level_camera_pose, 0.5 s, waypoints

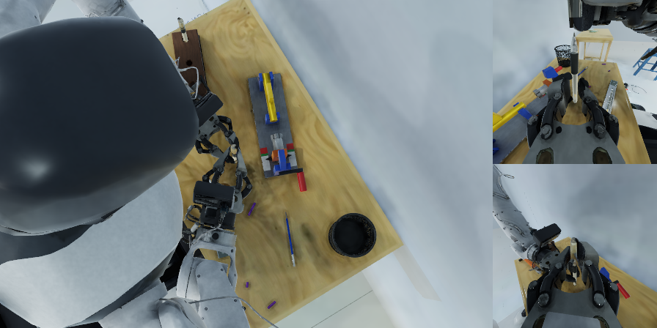R -24 1136 207, 20 -6 98, 98 0 -20, 14. L -25 1243 218, 71 1 -70, -70 0 -71, 11. Camera 1359, 0 99 16, 100 0 0
R494784302520494598598500480014 L494811304571501430430500429011

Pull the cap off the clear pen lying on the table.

R504803286515547587599498485000 L494811304571501430430500429000
